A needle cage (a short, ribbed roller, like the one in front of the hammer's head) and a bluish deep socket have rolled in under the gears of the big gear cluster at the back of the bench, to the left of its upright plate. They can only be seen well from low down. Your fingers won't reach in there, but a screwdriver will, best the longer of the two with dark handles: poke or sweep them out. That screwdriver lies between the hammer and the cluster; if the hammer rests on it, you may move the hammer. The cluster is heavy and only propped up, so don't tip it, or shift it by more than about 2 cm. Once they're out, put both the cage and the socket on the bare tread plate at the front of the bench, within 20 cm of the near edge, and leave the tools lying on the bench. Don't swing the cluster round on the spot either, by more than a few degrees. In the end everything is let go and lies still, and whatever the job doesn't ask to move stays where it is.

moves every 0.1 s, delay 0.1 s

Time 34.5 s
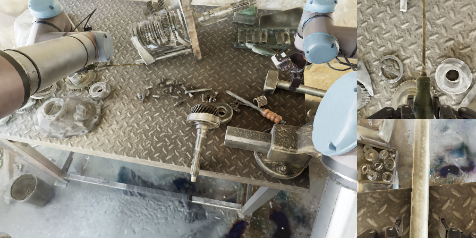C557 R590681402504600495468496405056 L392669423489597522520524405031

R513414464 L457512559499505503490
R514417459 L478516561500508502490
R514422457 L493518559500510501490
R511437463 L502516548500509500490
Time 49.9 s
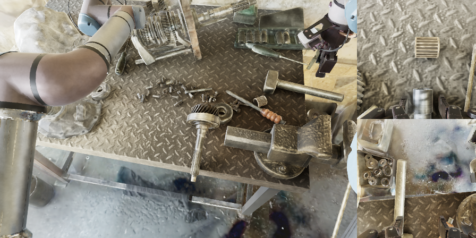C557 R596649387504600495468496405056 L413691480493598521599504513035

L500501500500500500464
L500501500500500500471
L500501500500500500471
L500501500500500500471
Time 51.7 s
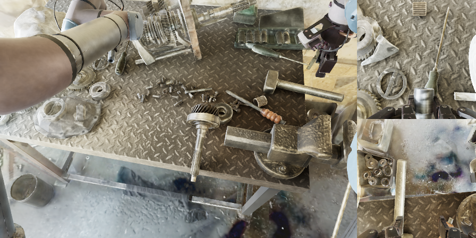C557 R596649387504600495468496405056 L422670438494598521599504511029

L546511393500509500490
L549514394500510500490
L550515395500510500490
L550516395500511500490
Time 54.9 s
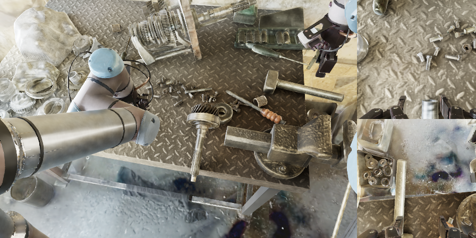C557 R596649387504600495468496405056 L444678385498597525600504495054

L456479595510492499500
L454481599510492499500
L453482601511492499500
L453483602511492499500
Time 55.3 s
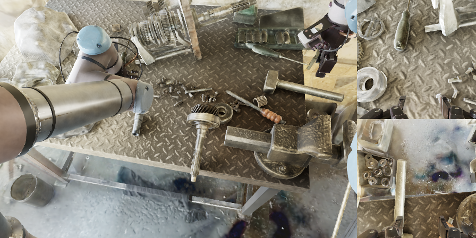C557 R596649387504600495468496405056 L434673408497594533600503502054

L453484603511492499500
L456486604509493499500
L460489605508494499500
L466493607506496499500
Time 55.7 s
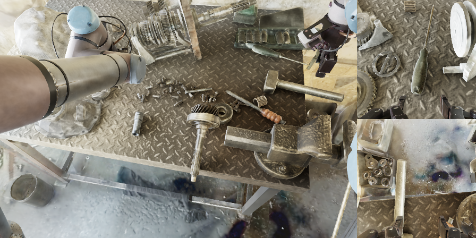C557 R596649387504600495468496405056 L424670433495591540600501509054

L472496608504497499500
L477499609502498500500
L481501610
L483504608
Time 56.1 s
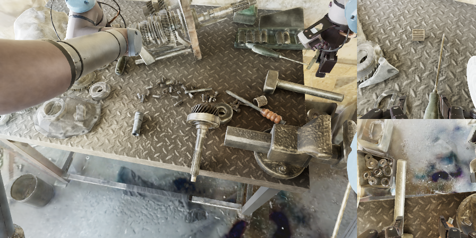C557 R596649387504600495468496405056 L417669460495590543599500511054

L485507607
L487511595
L488514584
L491515562
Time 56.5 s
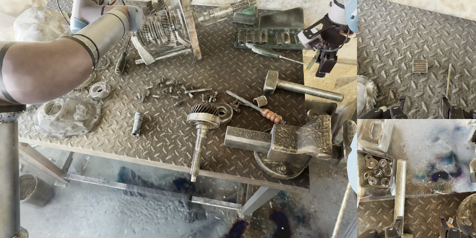C557 R596649387504600495468496405056 L414671485495590543599500511054

L494515545
L496511527
L498508515
L499504508
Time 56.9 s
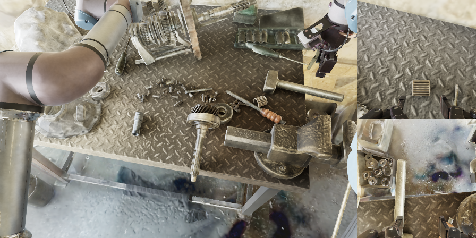C557 R596649387504600495468496405056 L413674495495590543599500511054

L500502504
hold
hold
hold
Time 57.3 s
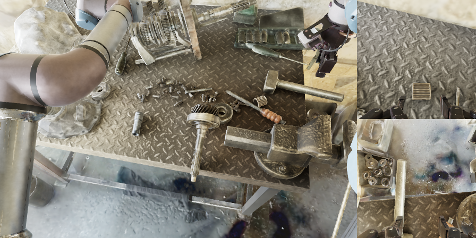C557 R596649387504600495468496405056 L413675496495590543599501511054

hold
hold
L500503501
L500507503
L500515507
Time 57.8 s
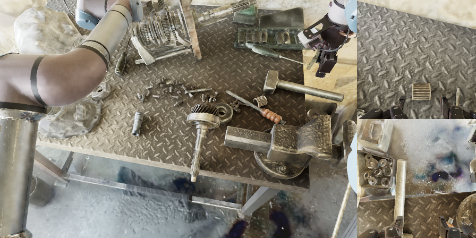C557 R596649387504600495468496405056 L413675496495590543599501511054

L499522510
L499529514
L498534516
L497534515
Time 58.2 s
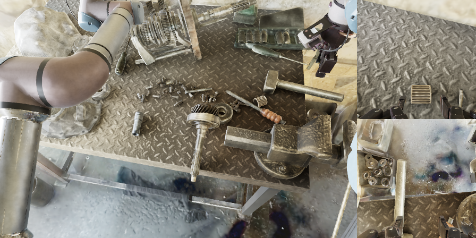C557 R596649387504600495468496405056 L413681499495590543599501511054

L498531514
L498524511
L498518508
L499512505501500499460
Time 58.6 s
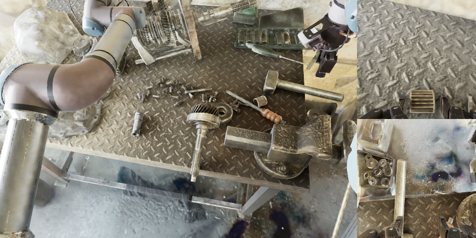C557 R596649387504600495468496405056 L412688502495590543599501511054

L499507503501500499460
L499504502501500499460
L499501501
L499501501500500500461
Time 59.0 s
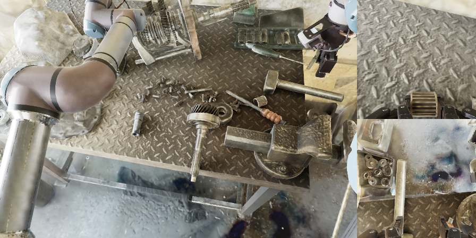C557 R596649387504600495468496405056 L412689503495590544599500511038

L500501500500500500461
L500501500500500500461
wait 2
L500496497
L500490494
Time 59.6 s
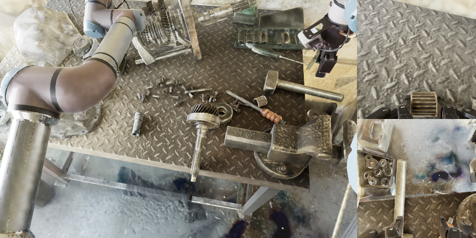C557 R596649387504600495468496405056 L412689503495590544599500511038

L501477487
L502463480
L505451467
L507445454
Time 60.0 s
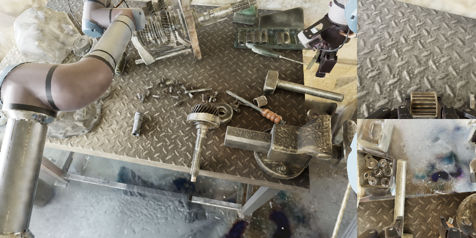C557 R596649387504600495468496405056 L412684499495590543599500511038

L510452435
L511459420
L513469406
L514477396
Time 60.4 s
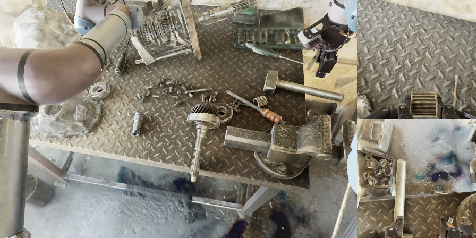C557 R596649387504600495468496405056 L414674484495590543599500511038

L515482390
L515485387
L516490385500502500490
L517493385500503500490
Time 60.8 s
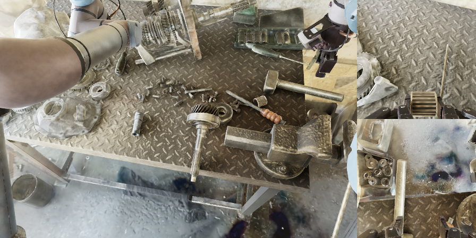C557 R596649387504600495468496405056 L417671457495590543599500511038

L518498385500505500490
L520503386501507500490
L521507386501508500490
L522509386501509500490
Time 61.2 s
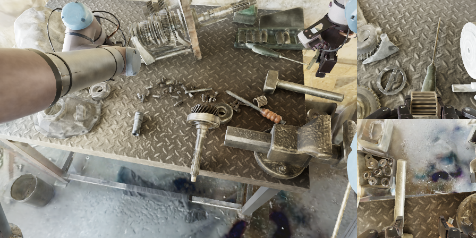C557 R596649387504600495468496405056 L421671430497590543600500507038

L522511387501510500490
L522512388501511500490
L521518395500510500490
L519522401500509500490
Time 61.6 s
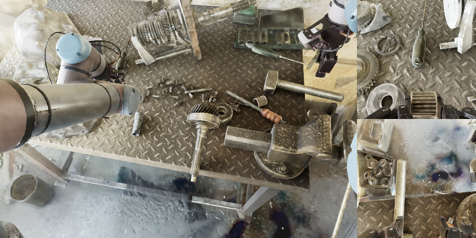C557 R596649387504600495468496405056 L426674402501590544600500498038

L516529417500507500490
L512534430501505500490
L508535449
L505533463
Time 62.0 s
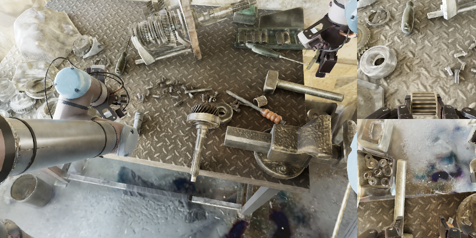C557 R596649387504600495468496405056 L430682383503590543600500493038

L503526477
L502519487
L502511494500500500516
L501506497500500500516
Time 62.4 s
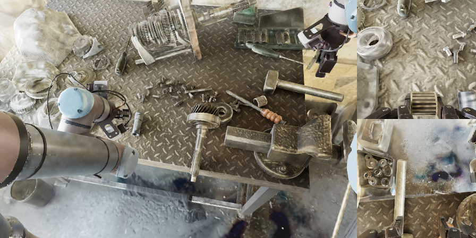C557 R596649387504600495468496405056 L430688377503590544600500492038

L501503499500500500516
L501501500500500500516
L501500500500500500511
hold
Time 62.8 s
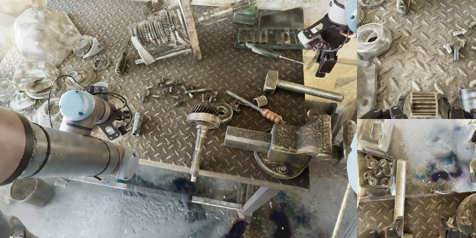C557 R596649387504600495468496405056 L431689377503590544600500492054

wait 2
L500494498
L499489495
L498474488
L497462481
L495443472
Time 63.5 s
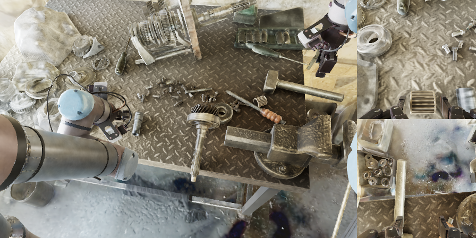C557 R596649387504600495468496405056 L431685375503590544600500492054

L493429464
L491423460
L490422458
L491435464
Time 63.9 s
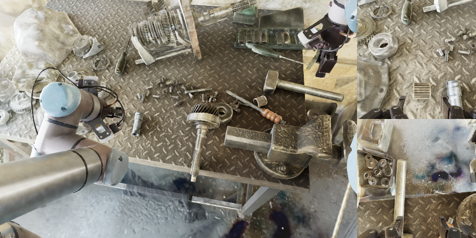C557 R596649387504600495468496405056 L429668367503590544600500492054

L492448471
L494466480
L497479489
L498488495
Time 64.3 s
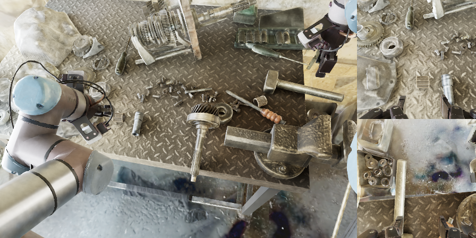C557 R596649387504600495468496405056 L427657360503590543600500492054

L499494498
L500496499
L500498500
hold
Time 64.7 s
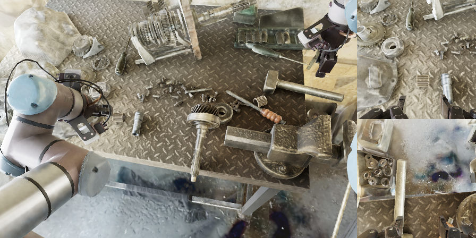C557 R596649387504600495468496405056 L427655360503590543600500492054

hold
hold
hold
hold
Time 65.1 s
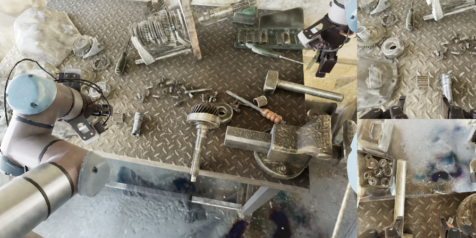C557 R596649387504600495468496405056 L427655360503590544600500492054

hold
hold
hold
hold
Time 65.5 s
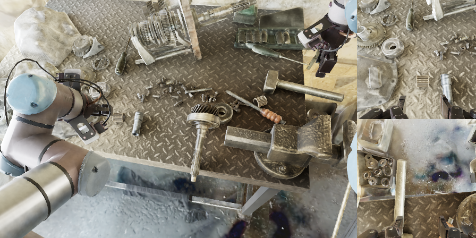C557 R596649387504600495468496405056 L427655360503590544600500492054

hold
hold
hold
hold
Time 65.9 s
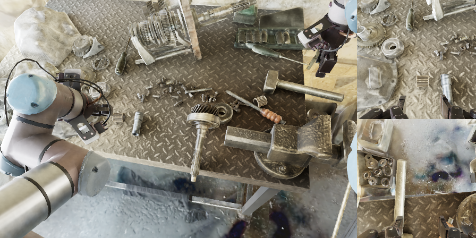C557 R596649387504600495468496405056 L427655360503590544600500492054

done
